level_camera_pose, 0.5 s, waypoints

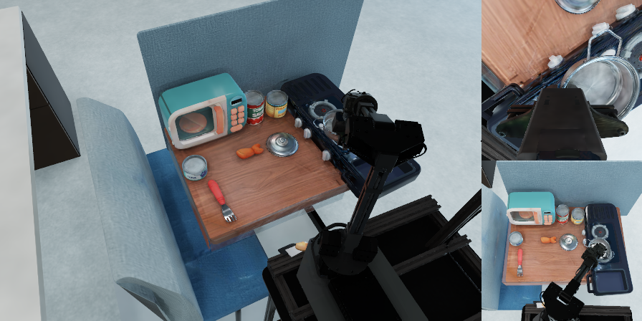R 260 659 592, 2 98 19, 11 -19 98, 10. Camera 752, 0 78 62, 100 0 0
R565665398502598519511481598010

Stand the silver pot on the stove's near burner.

R573670400501598518508483598000
